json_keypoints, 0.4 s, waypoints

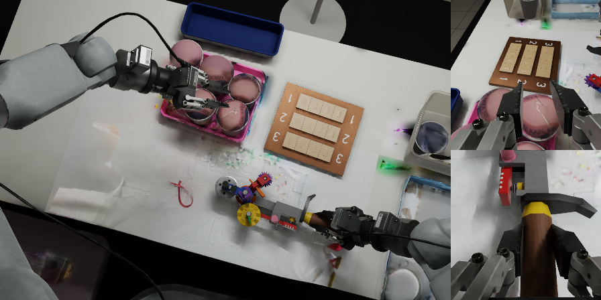R 316 -125 47, 6 66 -75, 99 -10 -1, 28. L 495 137 203, 15 -82 -55, -98 -18 0, 26. Camera 142 42 1317, 22 6 -97, 26 -97 0
{"right": {"points": [308.6, -203.2, 137.7, 292.3, -122.1, 47.5, 339.8, -127.0, 47.2]}, "left": {"points": [477.5, 235.3, 269.5, 472.8, 132.7, 203.3, 518.1, 140.8, 203.5]}}

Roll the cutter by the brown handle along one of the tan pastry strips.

{"right": {"points": [330.6, -136.9, 258.8, 315.1, -98.2, 145.8, 334.5, -93.3, 146.6]}, "left": {"points": [477.7, 235.2, 269.7, 472.3, 132.5, 203.4, 518.8, 140.9, 203.6]}}
